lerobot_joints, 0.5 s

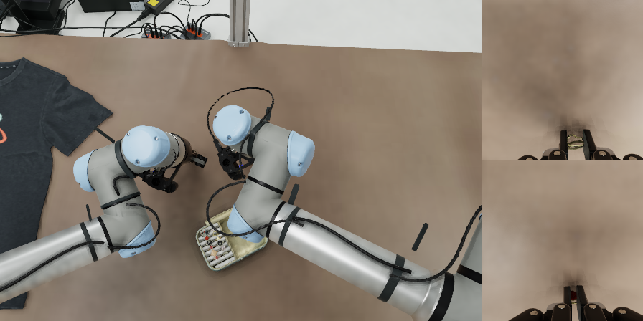R joints 34 -32 60 -92 92 -56, 583 -128 16, 20 -36 -91, 87 49 0, 9. L joints -35 -134 -69 -125 -95 134, 584 99 14, 35 -15 -93, 39 92 0, 19. Camera 211 -28 844, 40 -1 -92, 3 -100 3
{"right_j1.pos": 34.4, "right_j2.pos": -32.5, "right_j3.pos": 60.4, "right_j4.pos": -91.6, "right_j5.pos": 92.1, "right_j6.pos": -56.5, "right_grip.pos": 10, "left_j1.pos": -35.1, "left_j2.pos": -133.6, "left_j3.pos": -68.5, "left_j4.pos": -125.4, "left_j5.pos": -95.0, "left_j6.pos": 134.1, "left_grip.pos": 21}

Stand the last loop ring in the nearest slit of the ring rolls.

{"right_j1.pos": 34.1, "right_j2.pos": -35.2, "right_j3.pos": 68.2, "right_j4.pos": -95.2, "right_j5.pos": 92.4, "right_j6.pos": -53.9, "right_grip.pos": 0, "left_j1.pos": -34.5, "left_j2.pos": -131.8, "left_j3.pos": -75.7, "left_j4.pos": -120.0, "left_j5.pos": -94.5, "left_j6.pos": 133.7, "left_grip.pos": 0}
